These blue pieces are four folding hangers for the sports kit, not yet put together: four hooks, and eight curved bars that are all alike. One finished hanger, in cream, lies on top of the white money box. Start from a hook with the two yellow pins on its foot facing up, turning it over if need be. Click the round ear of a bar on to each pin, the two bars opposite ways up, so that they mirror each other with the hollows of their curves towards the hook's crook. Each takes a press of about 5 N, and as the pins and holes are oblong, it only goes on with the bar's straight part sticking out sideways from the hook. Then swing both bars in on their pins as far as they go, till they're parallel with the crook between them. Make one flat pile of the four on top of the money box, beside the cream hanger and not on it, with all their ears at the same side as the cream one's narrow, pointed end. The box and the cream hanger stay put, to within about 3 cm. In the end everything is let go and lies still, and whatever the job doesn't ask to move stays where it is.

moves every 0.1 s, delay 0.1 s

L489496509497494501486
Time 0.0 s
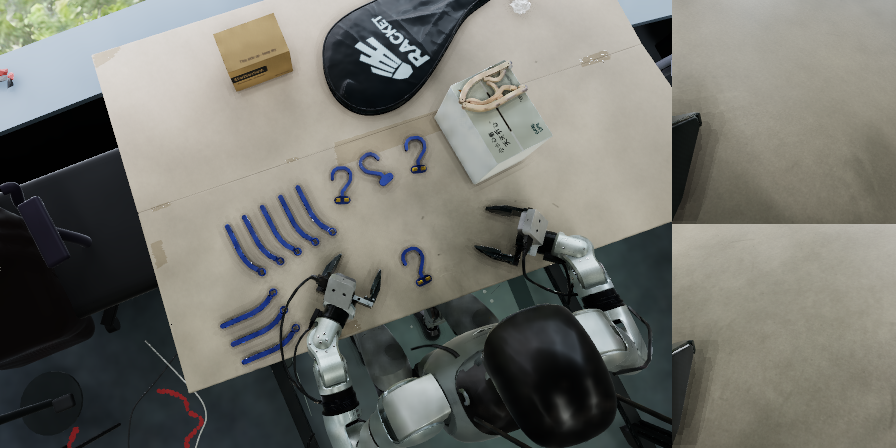C580 R574733289411534530536511593082e624705231 L512731271541534585591485461082e507710190

L479491518495488502486
L471487525493483503478
L468488525492482503484
L476492516493487502491
L475495515493486502484
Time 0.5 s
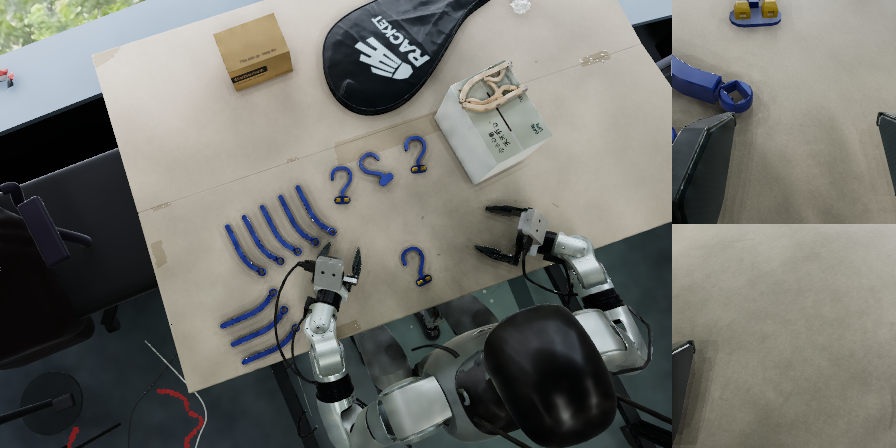C580 R574733289411534530536511593082e624705231 L503728280524541588597486480054e504712197

L472493519493484503485
L478494516494488502492
L477498515492487501485
L471498519492484502485
L476496517494487502492
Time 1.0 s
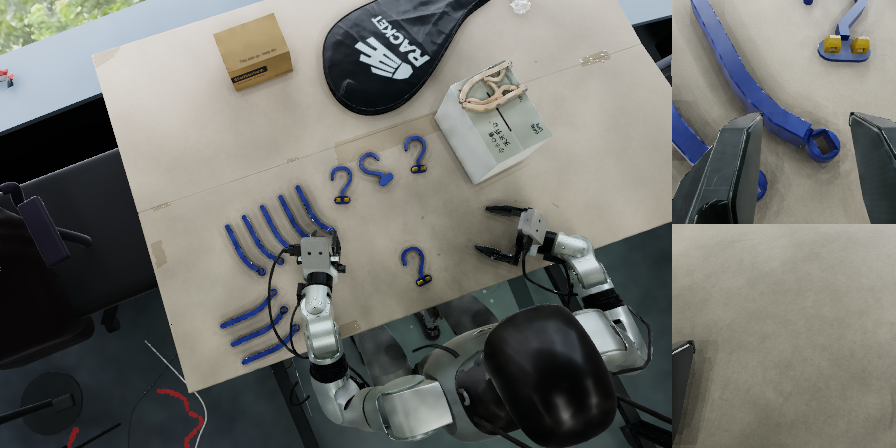C580 R574733289411534530536511593082e624705231 L493725288505550587599488501030e501713209

L475501515492486502500
L470500518492484503500
L476499516494487502500
L475502513493487503500
L476501514494487503500
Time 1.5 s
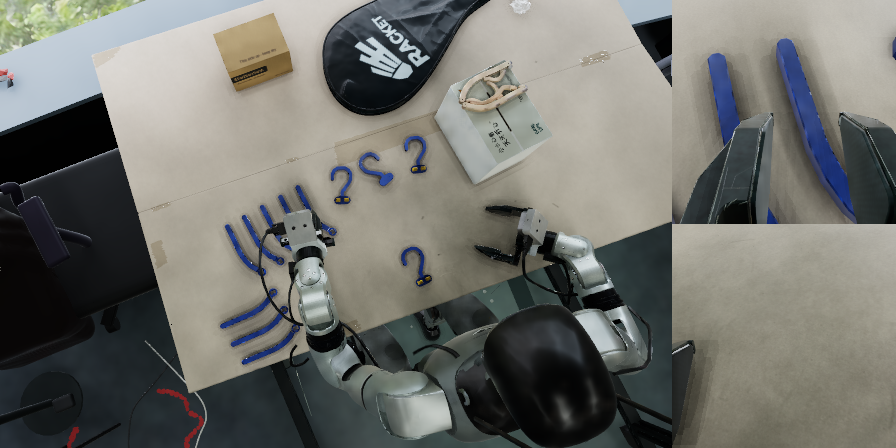C580 R574733289411534530536511593082e624705231 L483724296487557581597491521025e500712224

L476499517494487503500
L484501510495492502500
L487500508496493502500
L488498509497494503500
L488496511498494503500e496491512
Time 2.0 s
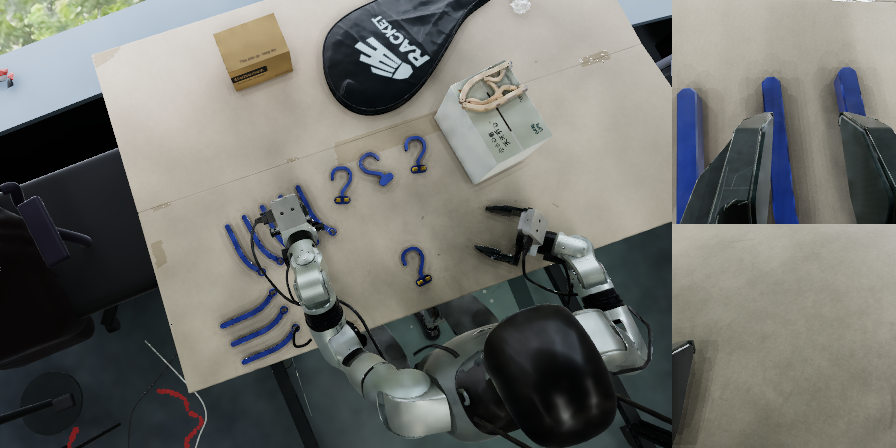C580 R574733289411534530536511593082e624705231 L476725300475563574593495536025e501709232

L490497509498495503500e495491509
L494496510499497501500
L494494510500497502500
L493493510500497502500
L492493509500497502500
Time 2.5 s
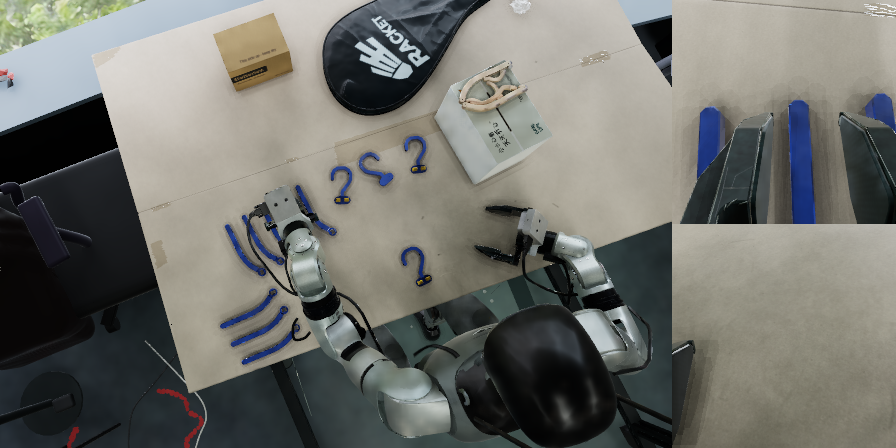C580 R574733289411534530536511593082e624705231 L472726303469565569590498543025e500706236

L495494508500498502500
L497494505
L498493505
L499492505
L499492505
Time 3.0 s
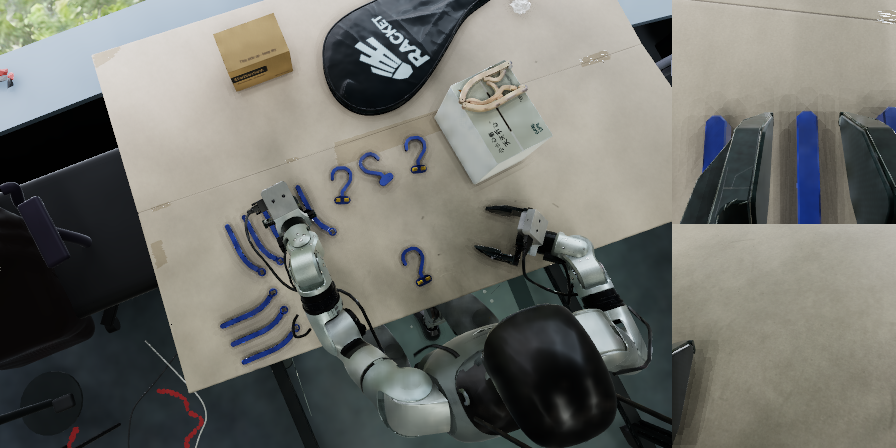C580 R574733289411534530536511593082e624705231 L471727304467566567589499545025e500705237

L499491505
L499493504
L499496502
L499498501
hold
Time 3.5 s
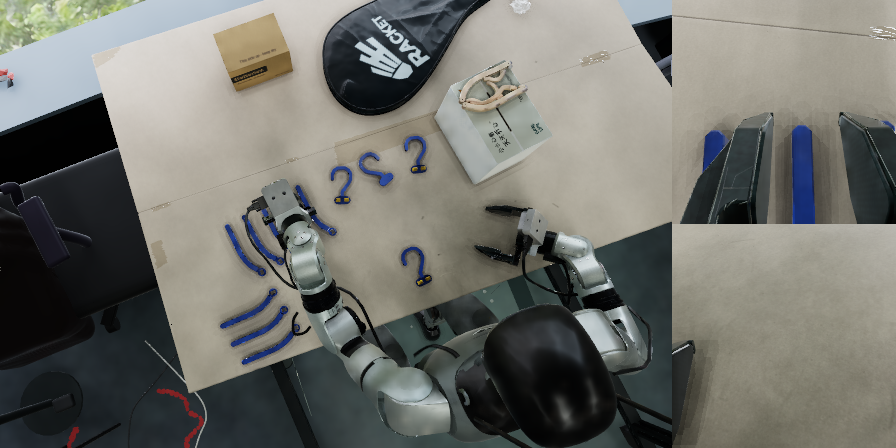C580 R574733289411534530536511593082e624705231 L471725305466565568590500545025e500705238

hold
R489493496507497499486 L500514499
R478485493514495497486 L501529499
R468477489521493497478 L501531499
R465472490525492497485 L502525501
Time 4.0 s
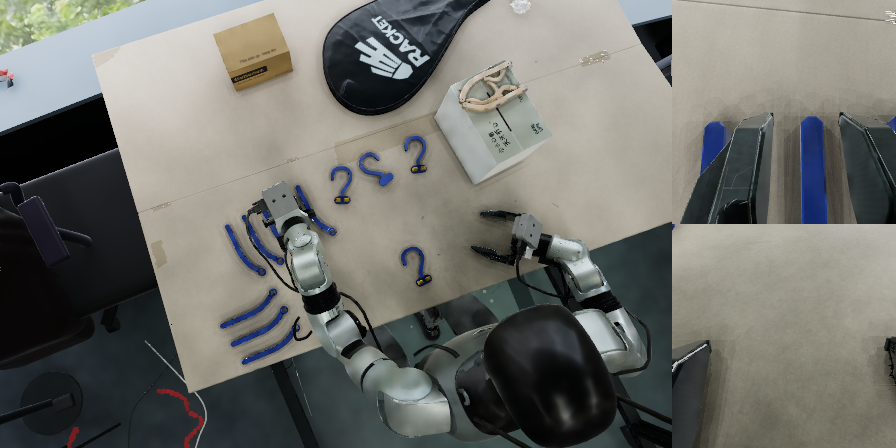C580 R570732287412536530534503594066e624705229 L470730304465565568589501545025e500706236

R464471490526492498477 L501514501
R464472489526492499484 L502510500
R464473489526493500478 L502506500500500499487
R464472488526493501485 L502505499500500499487
R464473489526493502492 L502504499500500499480
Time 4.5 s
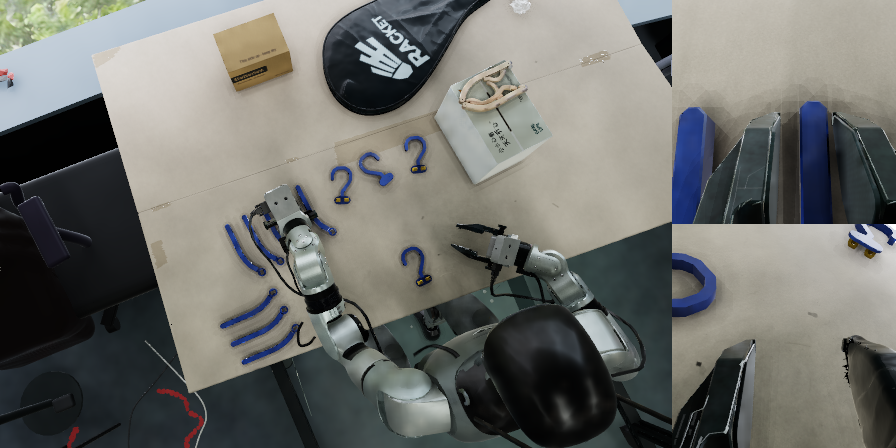C580 R557723283411530533525471592031e621707228 L470735305465564568589501545017e501708235

R464473488526492504500 L502503499500500500486
R465474487526492505500 L502501499499500499491
R466475485526491505500 L503500499499500499491
R467477485525491506500 L503489499499500499491
R468479485524490507500 L502476500
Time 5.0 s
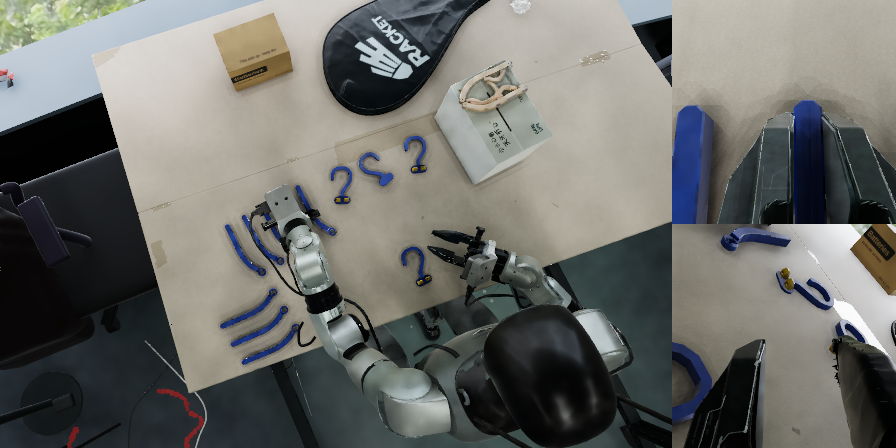C580 R543715280407515534519441579027e616711230 L470735305465565567589501546010e501707235

R468479484523490507500 L503477500502504492491
R469480484523489508500 L505485499504508486491
R470481483523489508500 L509491498505511481491
R471482483522488508500 L514492499505512478491
R472482483522487508500 L514489498505512478491
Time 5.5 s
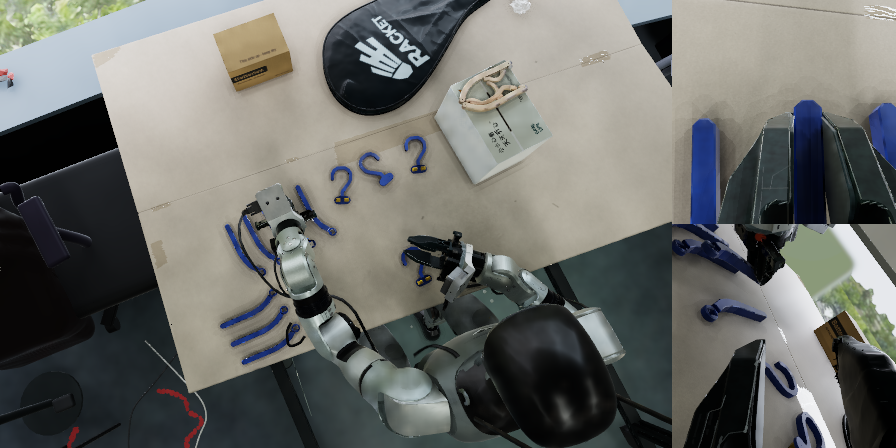C580 R531709276403498525516420558027e610715236 L471728304480567572592488538010e497704235

R472483483521487508500 L516488498505512478491
R473484482521486508500 L518486497505512478491
R474485482520486508500 L518484496506512478491
R475486482520485507500 L521483496506512477491
R475486483520486507500 L521482496505512478491
